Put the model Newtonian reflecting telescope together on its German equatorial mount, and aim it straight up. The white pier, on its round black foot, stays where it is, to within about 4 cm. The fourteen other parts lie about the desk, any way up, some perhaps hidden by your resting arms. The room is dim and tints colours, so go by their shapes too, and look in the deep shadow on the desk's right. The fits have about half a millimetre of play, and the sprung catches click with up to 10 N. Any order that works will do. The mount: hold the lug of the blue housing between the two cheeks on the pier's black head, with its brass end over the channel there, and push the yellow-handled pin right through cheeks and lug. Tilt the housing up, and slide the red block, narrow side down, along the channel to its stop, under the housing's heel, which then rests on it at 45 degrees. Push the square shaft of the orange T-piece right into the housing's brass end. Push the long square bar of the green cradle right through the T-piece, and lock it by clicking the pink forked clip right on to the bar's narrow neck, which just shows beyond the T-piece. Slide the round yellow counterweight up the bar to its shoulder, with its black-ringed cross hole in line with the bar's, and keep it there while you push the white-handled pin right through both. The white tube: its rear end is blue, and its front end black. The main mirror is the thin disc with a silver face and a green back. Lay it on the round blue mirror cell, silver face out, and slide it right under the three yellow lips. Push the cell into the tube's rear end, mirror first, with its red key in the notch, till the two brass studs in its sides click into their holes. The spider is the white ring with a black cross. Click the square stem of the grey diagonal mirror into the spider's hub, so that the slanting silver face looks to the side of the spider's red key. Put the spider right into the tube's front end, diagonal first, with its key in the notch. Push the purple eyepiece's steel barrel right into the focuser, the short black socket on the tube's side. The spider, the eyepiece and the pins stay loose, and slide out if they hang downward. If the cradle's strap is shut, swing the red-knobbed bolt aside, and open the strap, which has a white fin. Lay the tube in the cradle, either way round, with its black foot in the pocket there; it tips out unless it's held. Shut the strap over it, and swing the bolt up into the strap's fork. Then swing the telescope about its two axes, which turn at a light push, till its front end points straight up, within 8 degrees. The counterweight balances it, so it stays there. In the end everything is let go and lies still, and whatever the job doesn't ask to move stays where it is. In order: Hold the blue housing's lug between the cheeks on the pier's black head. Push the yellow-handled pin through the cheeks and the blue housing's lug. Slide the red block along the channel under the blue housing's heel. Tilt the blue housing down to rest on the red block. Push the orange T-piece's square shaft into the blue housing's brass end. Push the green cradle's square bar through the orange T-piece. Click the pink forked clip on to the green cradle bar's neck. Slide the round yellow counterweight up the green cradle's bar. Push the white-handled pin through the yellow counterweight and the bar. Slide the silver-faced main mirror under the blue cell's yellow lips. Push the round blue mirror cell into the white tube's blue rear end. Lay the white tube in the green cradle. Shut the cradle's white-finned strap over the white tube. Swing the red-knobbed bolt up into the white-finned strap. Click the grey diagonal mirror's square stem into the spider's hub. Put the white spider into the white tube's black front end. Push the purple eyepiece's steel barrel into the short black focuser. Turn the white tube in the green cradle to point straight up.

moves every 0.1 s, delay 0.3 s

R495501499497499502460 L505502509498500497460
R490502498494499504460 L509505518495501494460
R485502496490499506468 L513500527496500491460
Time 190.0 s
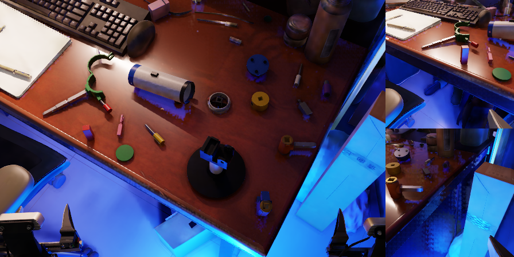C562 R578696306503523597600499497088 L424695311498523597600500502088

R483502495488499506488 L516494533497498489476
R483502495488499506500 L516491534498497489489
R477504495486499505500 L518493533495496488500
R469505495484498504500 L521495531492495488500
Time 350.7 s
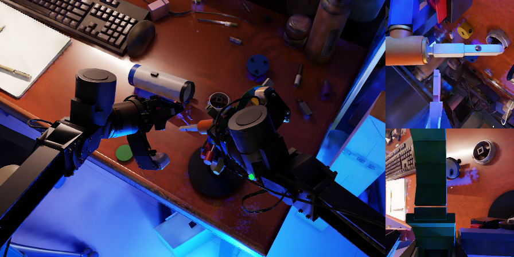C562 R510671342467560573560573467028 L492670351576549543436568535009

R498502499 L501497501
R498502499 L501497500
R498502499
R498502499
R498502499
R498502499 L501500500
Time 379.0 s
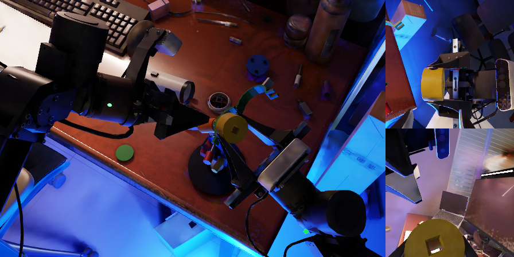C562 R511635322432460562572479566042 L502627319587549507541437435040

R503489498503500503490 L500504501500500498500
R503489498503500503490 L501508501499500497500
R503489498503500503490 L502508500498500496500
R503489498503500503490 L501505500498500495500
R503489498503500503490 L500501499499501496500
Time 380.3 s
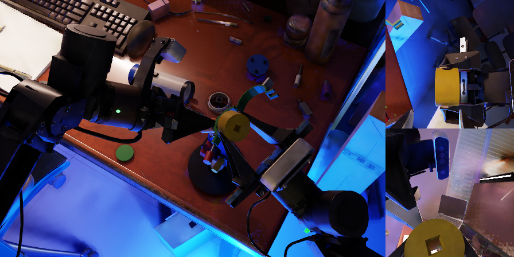C562 R512633321433457561573478565042 L505632320589545506538434435040

hold
hold
hold
hold
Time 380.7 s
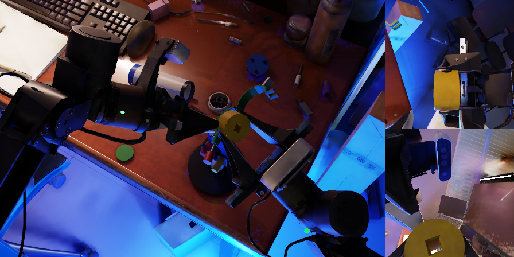C562 R512633321433457561573478565042 L505632320589545506538434436040

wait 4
L502498499501499500500
L503496498502498500500
L504495497503498500500
L503493496504498499500
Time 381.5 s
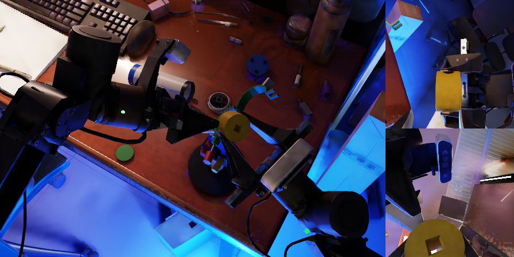C562 R512633321433457561573478565042 L506632320589545507538433436040

L505496498503498499500
L506499500
L504501500
L504501500
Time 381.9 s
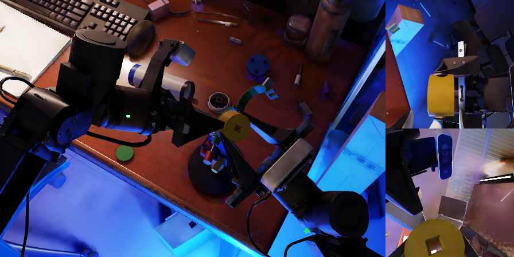C562 R512633321433457561573478565042 L508631319589544510539436435040

L505501501
L505501501
L504502501
L503502501
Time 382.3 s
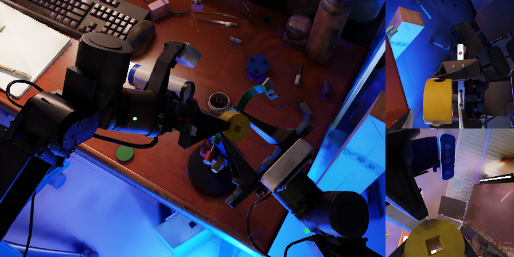C562 R512633321433457561573478565042 L509632319589544511540436435040

L503501501
L503502501
L502502500
hold
